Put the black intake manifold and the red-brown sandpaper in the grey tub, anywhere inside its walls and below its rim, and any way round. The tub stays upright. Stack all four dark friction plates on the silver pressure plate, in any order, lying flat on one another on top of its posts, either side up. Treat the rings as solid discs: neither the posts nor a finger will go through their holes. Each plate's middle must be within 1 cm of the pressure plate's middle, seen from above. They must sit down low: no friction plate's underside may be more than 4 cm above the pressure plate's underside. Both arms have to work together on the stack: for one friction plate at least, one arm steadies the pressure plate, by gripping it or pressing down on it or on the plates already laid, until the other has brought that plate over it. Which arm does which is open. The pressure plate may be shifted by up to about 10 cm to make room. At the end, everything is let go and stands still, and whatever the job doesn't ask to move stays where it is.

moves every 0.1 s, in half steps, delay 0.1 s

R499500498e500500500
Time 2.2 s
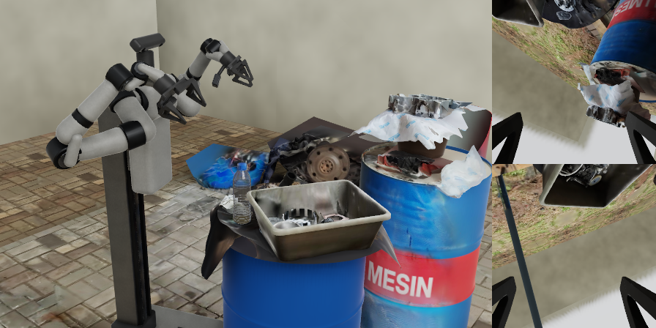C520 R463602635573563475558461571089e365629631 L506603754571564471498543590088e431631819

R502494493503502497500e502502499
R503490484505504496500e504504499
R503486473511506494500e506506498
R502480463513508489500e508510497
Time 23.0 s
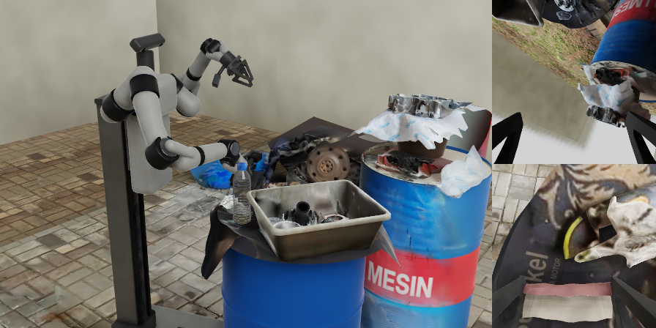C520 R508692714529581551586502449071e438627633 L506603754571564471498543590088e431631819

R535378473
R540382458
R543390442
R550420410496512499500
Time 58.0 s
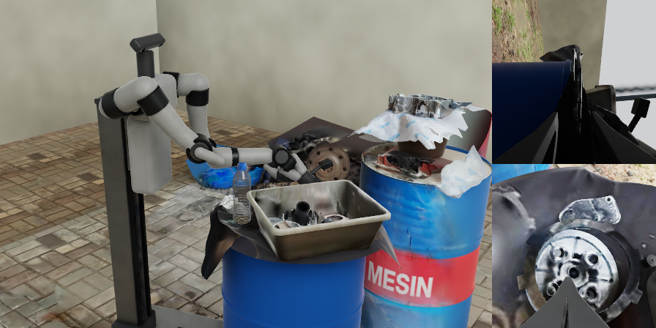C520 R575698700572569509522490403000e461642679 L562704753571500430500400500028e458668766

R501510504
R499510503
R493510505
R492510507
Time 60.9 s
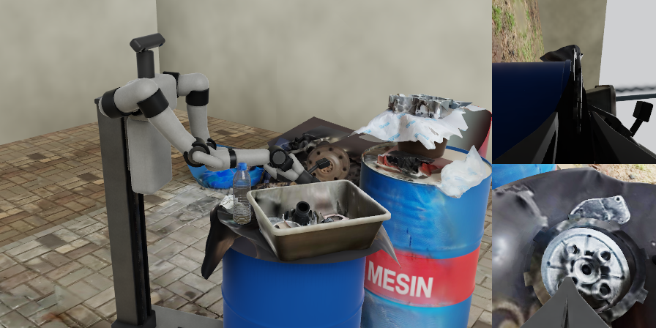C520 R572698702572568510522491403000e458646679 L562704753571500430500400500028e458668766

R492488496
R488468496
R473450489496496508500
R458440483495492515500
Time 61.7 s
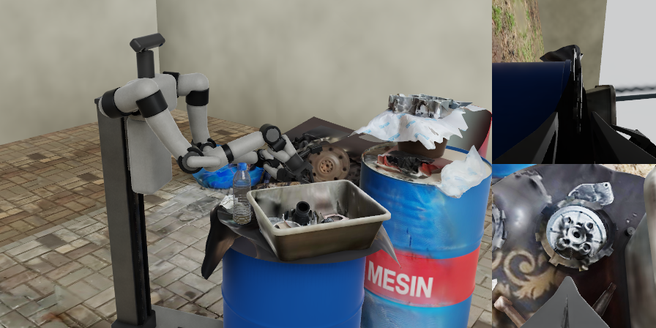C520 R558681697560579511529490405000e454649672 L562704753571500430500400500028e458668766

R488482496
R499486504
R500492506
R500494506
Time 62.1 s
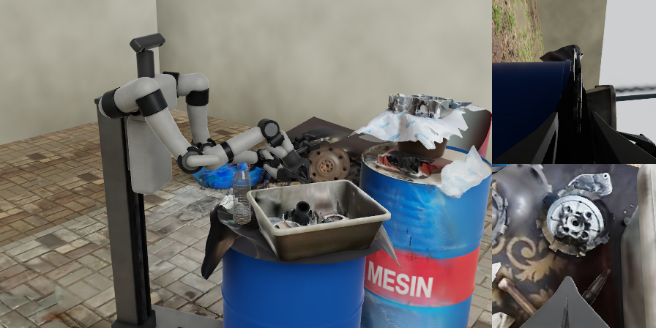C520 R556680696558581509530490405000e454648670 L562704753571500430500400500028e458668766

R502494506
R502496506
R502496506
R502496506
R502496506
R502494506
R501496504
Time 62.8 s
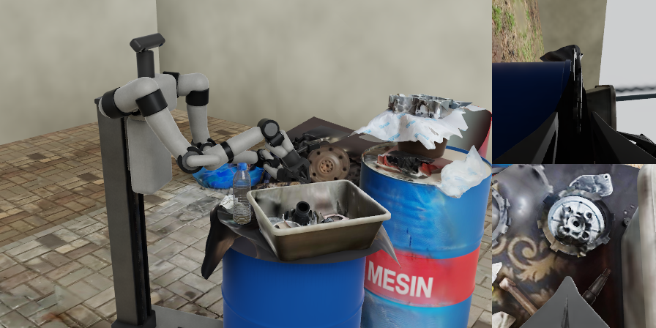C520 R556680696558581510530490405000e454648670 L562704753571500430500400500028e458668766

R501498504
R501498504
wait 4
L511498483500500500506
L520498467500500500506
L526494461
L524498461
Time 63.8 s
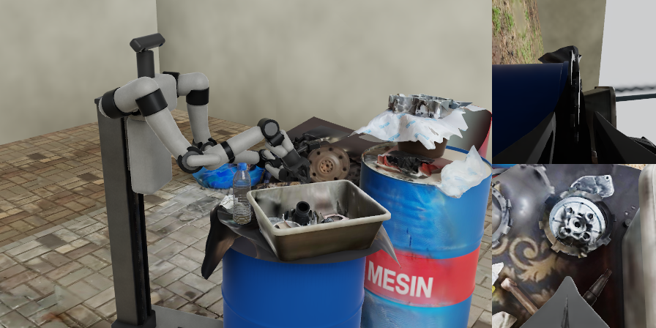C520 R556679696558581510531490405000e454648670 L565702749571499430499400500032e459668765

L514502480
L504502492
L500504500
L500504500
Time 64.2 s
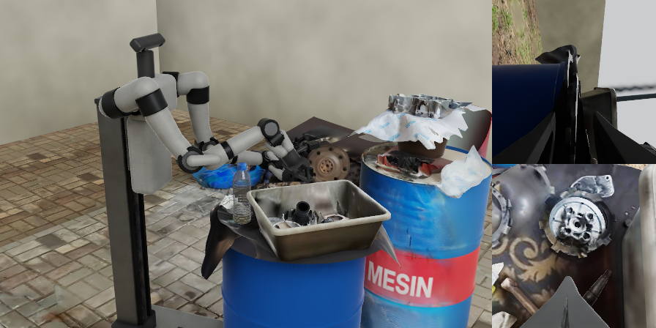C520 R556679696558581510531490405000e454648670 L567702746571499430499400500032e461667763

L501504502
L501504502
L498504501
hold
L501504502
L501504502
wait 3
L501504502502500499468
L501502502502500499468
L497502499500500500482
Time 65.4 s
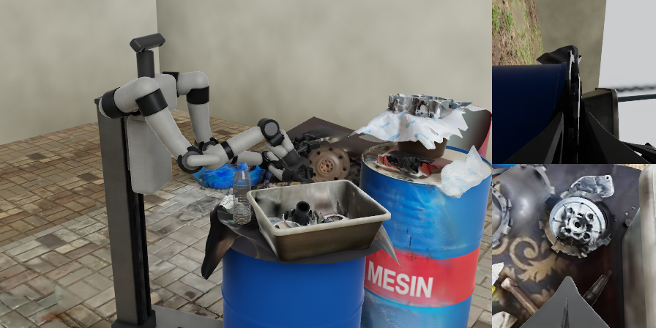C520 R556679696558581510531490405000e454648670 L567703746571499430499400500007e461667763

L497502499498500501493
L499500498498500501493
L500498500500500500493
L500476500
L501452502
L502434495
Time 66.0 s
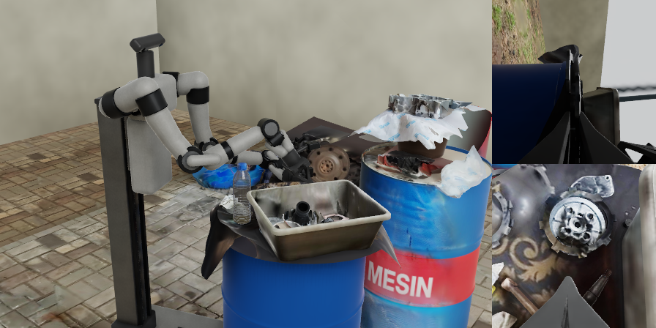C520 R556679696558581510531490405000e454648670 L567700746571502430501400498007e461667760

L506426487
L518434451504502501493
L527446420511504502493
L531458402514506503493
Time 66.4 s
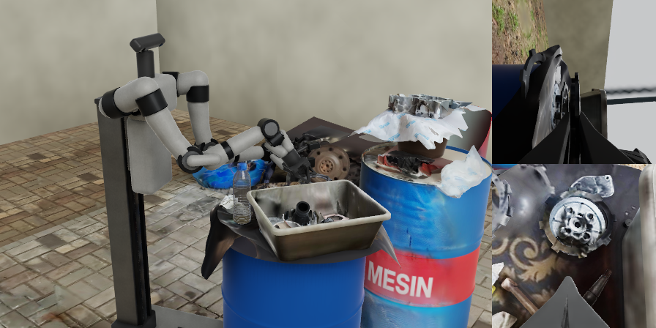C520 R556679696558581510531490405000e454648670 L570689739571507430503400493007e463666751

L530468396516508503493
L530476400514506503493e515484460
L530482413513504502493
L525498421509502501493
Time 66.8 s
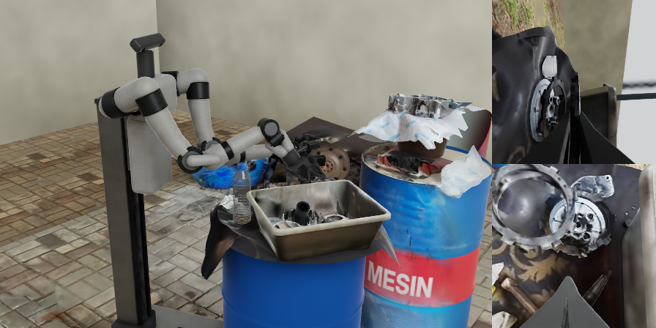C520 R556679696558581510531490405000e454648670 L576685719567518428505402481007e466662742

L525508429507502502493
L514522450
L508522476
L505510492
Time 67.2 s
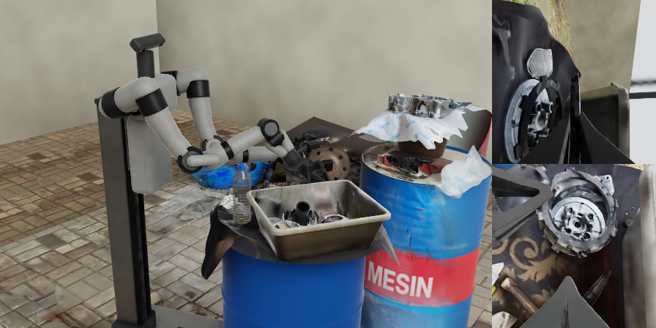C520 R556679696558581510531490405000e454648670 L579689708566520428506403478007e468661740

L502500495
L503492501
L502492499
L502494499
L501496497
L502496499
L502494499
L502494499
L502494499
L502494499
L502494499
L502494499
L502496499
hold
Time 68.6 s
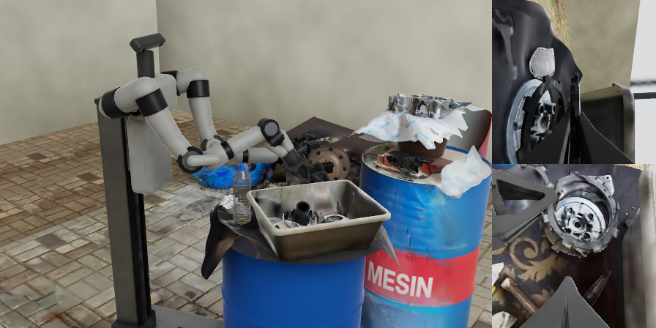C520 R556679696558581510531490405000e454648670 L579689708566520428506403478007e468660740

hold
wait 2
L500504500
L501510502
L501516504
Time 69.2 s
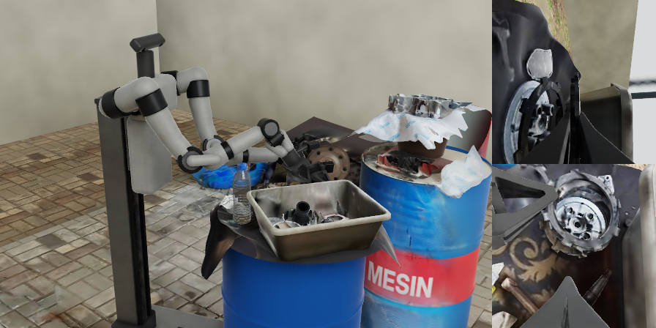C520 R556679696558581510531490405000e454648670 L579689708566519428505402479007e469660740

L499514504
L501508502
L500508500
L500508500
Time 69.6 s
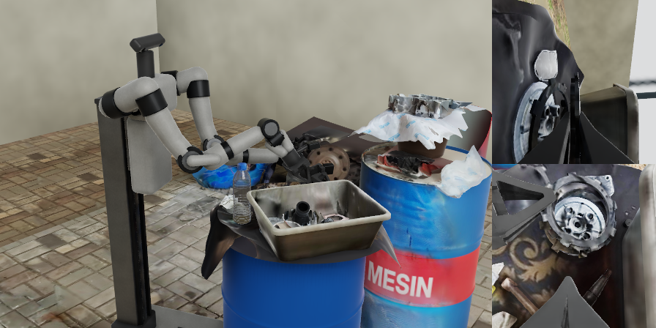C520 R556679696558581510531490405000e454648670 L580691708566520428506402479007e469661741

L498506501
hold
hold
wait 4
L499498496518504502521
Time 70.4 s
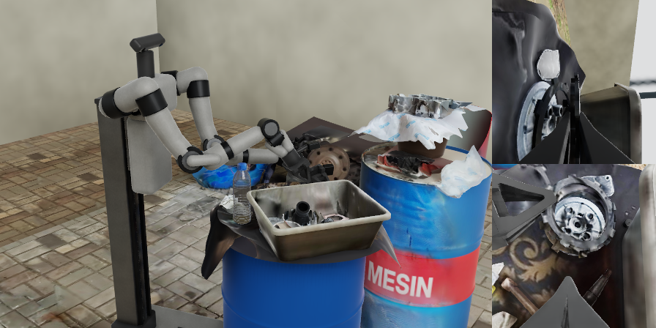C520 R556679696558581510531490405000e454648670 L580692708566520428506403478007e469660741

L500494494534506505521
L501496496540508505517
L502500495540508505500
L496504518523506505500
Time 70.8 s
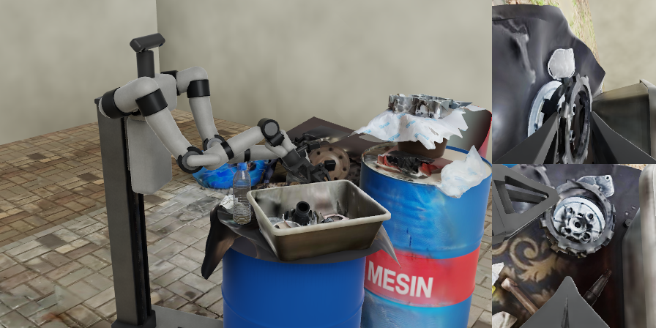C520 R556679696558581510531490405000e454648670 L579693708562541433508412453026e470660741

L493500545507502502500
L490490565496498499500
L487480577489494498500e488510509
L483482589477492495500e487512517
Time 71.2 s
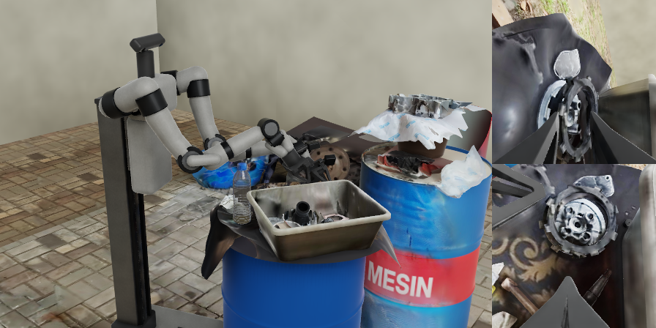C520 R556679696558581510531490405000e454648670 L578690717562540432507411454026e470660744

L483482595470492494500
L484490604466494493500
L491498622464490494500
L496532601464490496500
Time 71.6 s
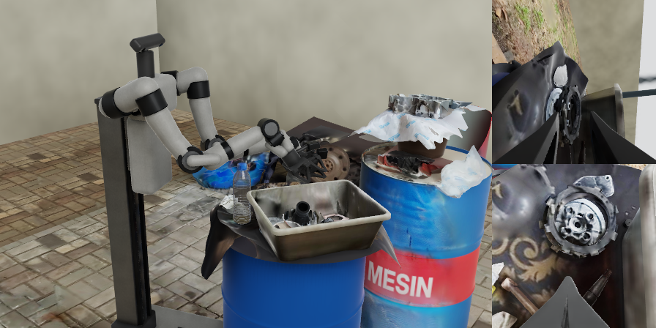C520 R556679696558581510531490405000e454648670 L576686737568518429503403478026e469662752

L499552575466492493500
L498570541473494497500
L495574523480496499500
L496558508491498499500
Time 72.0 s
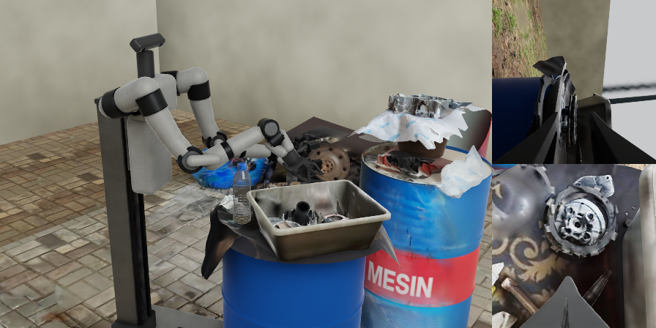C520 R556679696558581510531490405000e454648670 L575699746571499429500400501026e469661764

L499540503
L504508501
L504496501
hold
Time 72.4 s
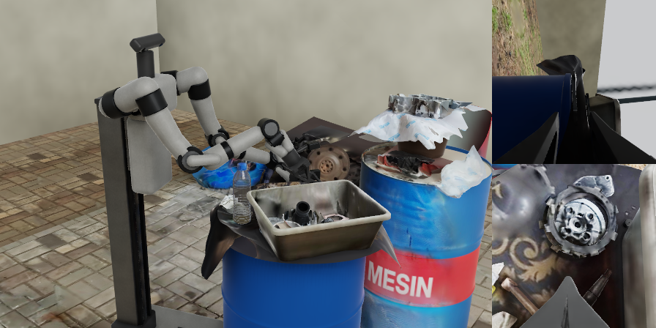C520 R556679696558581510531490405000e454648670 L575704746571499430499400501026e471659767

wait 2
L509500488
L518500474
L522498467
L522496467
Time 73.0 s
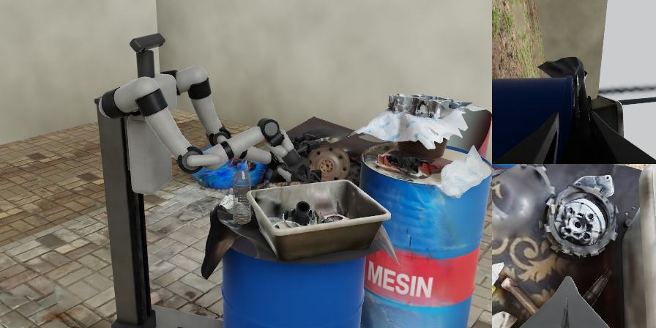C520 R556679696558581510531490405000e454648670 L577704743571500430500400500026e473657767

L512496479
L503498490
hold
hold
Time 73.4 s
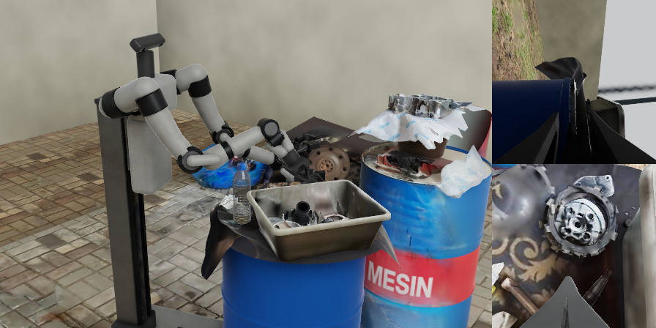C520 R556679696558581510531490405000e454648670 L579704741571499430499400500026e476655766

hold
L499500498500500500473
L500500500500500500473
L500500500500500500486
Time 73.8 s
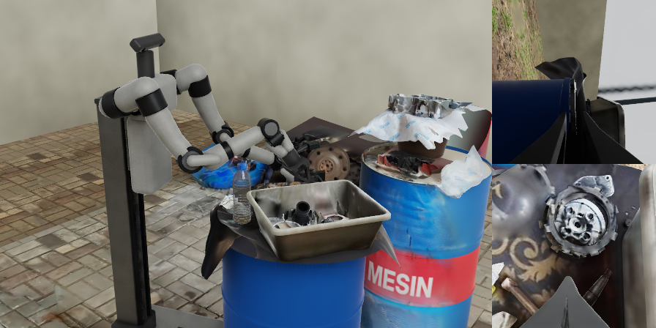C520 R556679696558581510531490405000e454648670 L579704741571499430499400500003e476656765

hold
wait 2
L500476500
L501452502
L502434493
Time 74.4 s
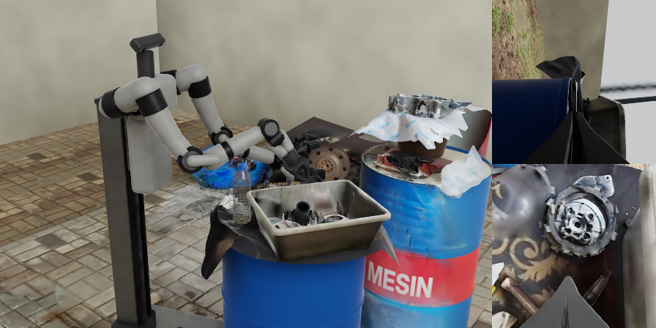C520 R556679696558581510531490405000e454648670 L579700741571501429499400498003e474658763

L500430483498500501497
L501438444508502504497
L503450414517504507497
L502462393517508507497
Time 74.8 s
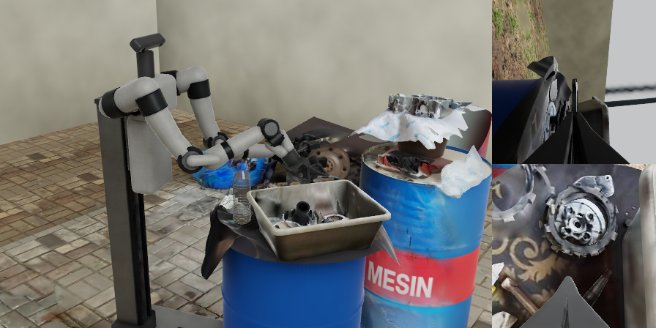C520 R556679696558581510531490405000e454648670 L580687733571508430502400491003e470660753

L504470392517508507497
L505486402514506503497
L506494411509504501497
L504514446507502502497
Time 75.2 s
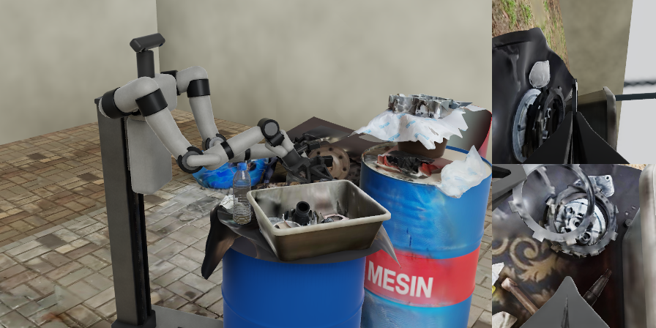C520 R556679696558581510531490405000e454648670 L580685712566518427505402480003e470659742

L503520473
L502514493
L500508500
hold
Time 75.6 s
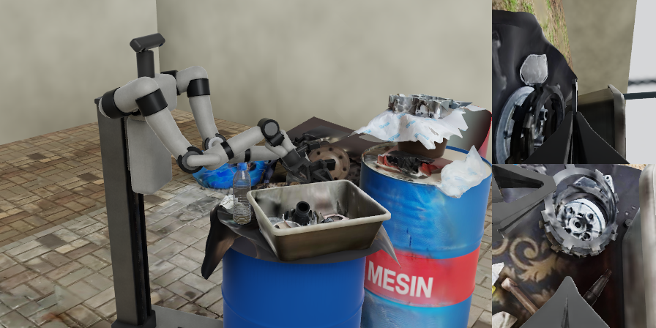C520 R556679696558581510531490405000e454648670 L581687709566519428505402479003e470659740

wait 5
L498504501
L495510504
L496514506
L496514506
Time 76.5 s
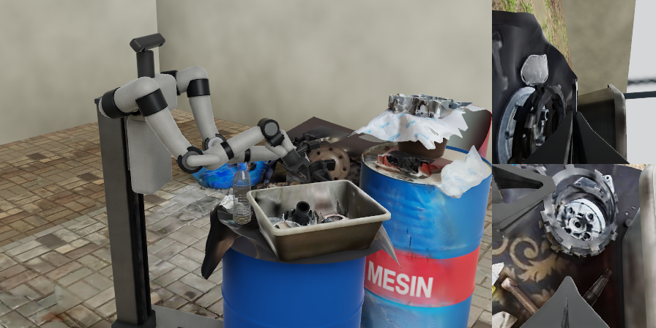C520 R556679696558581510531490405000e454648670 L581688709566519428504402479003e470659740

L497512503
L498510501
L500508500
L499506503
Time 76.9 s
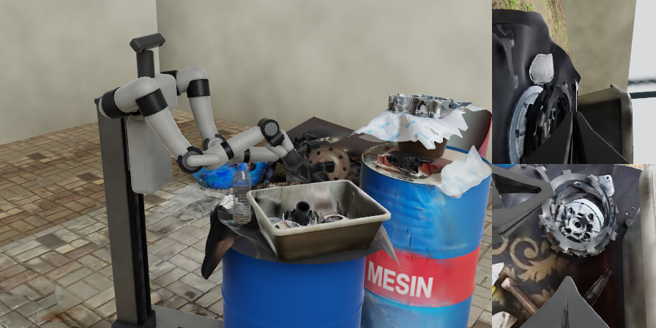C520 R556679696558581510531490405000e454648670 L580690709566519428505402479003e470660741

hold
hold
hold
R500500500500500500540 L501498496518502502521
R500500500500500500540 L502496493534506505521
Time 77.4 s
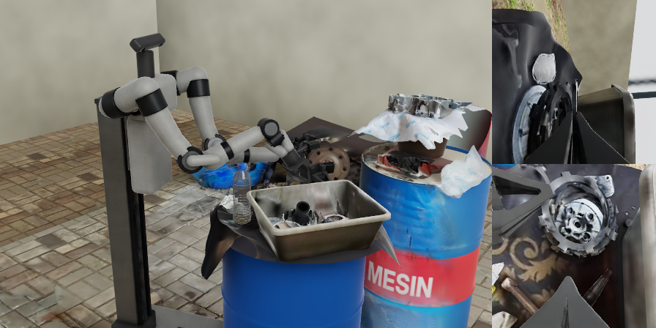C520 R556679696558581510531490405010e454648670 L580692710566524428506404474007e470659741

R500500500500500500540 L502496495541508507516
R500500500500500500529 L504496492540510505500
R500500500500500500516 L502494518522506503500
R500500500500500500506 L498496547507502502500
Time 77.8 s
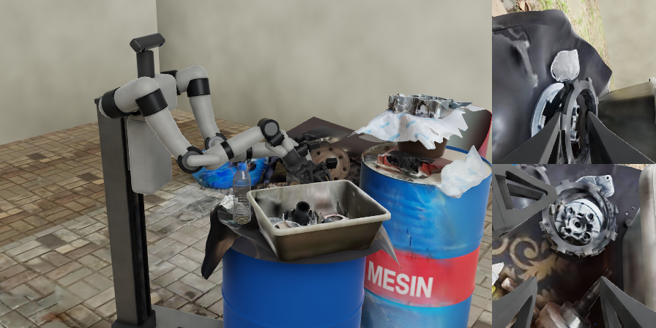C520 R556679696558581510531490405058e454648670 L580692708560543432507413451022e471658741

L490486578
L478476587
L477474566e489508500
L480480550e494502496
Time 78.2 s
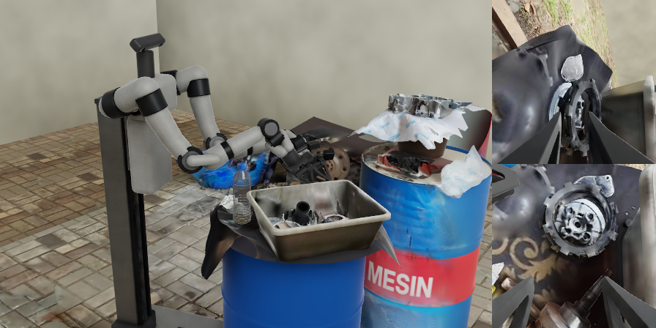C520 R556679696558581510531490405058e454648670 L577687724560544434507414449022e471659744

L488488526
L495492504
L497500499
hold
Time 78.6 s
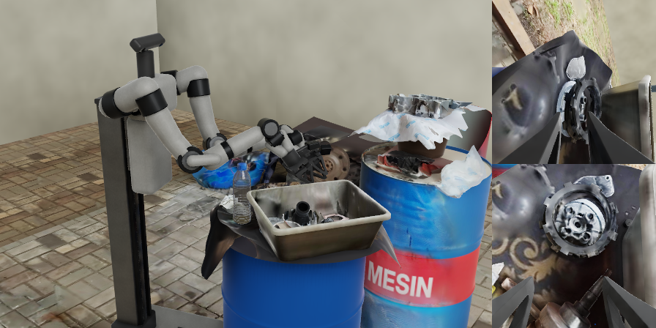C520 R556679696558581510531490405058e454648670 L576686727561544434507414449022e471659744

hold
hold
hold
hold
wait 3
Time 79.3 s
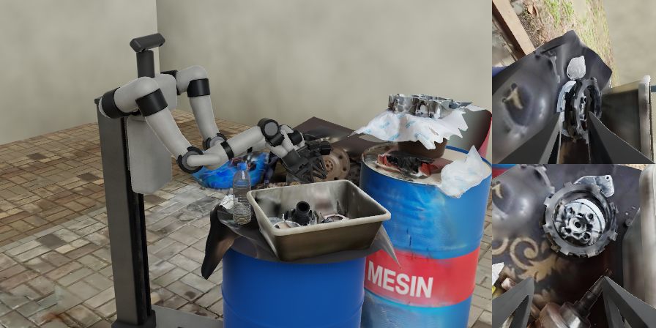C520 R556679696558581510531490405058e454648670 L576686727561544434508414450022e471659744

hold
hold
hold
hold
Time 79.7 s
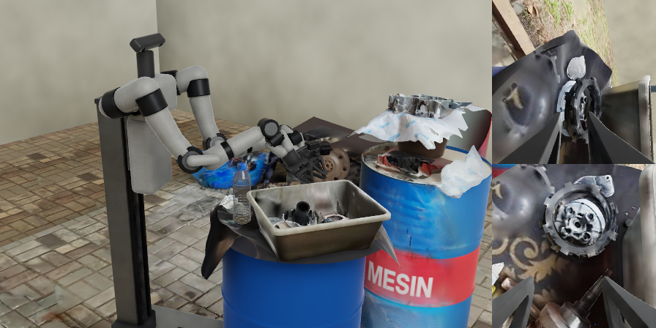C520 R556679696558581510531490405058e454648670 L576686727561544434508414450022e471659744

done
